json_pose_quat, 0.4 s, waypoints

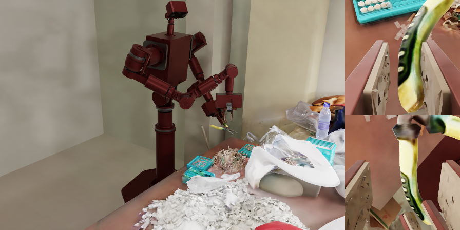R 463 -110 182, 1 -1 -100, -90 -43 0, 33. L 424 -66 136, 68 -35 -64, -46 -89 0, 15. Base. Head -34 57. Camera 1002 -1877 863, -42 84 -34, 89 45 0
{"right": {"position": [0.463, -0.110, 0.182], "rotation": [0.000, 0.847, -0.532, 0.005], "gripper": 0.033}, "left": {"position": [0.424, -0.066, 0.136], "rotation": [0.100, 0.881, -0.216, 0.410], "gripper": 0.015}, "base": [0.000, 0.000, 0.000], "head": [-0.595, 0.999]}

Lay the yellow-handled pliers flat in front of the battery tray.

{"right": {"gripper": 0.032}, "left": {"position": [0.449, -0.013, 0.065], "rotation": [0.024, 0.914, -0.051, 0.401], "gripper": 0.000}, "head": [-0.593, 1.000]}
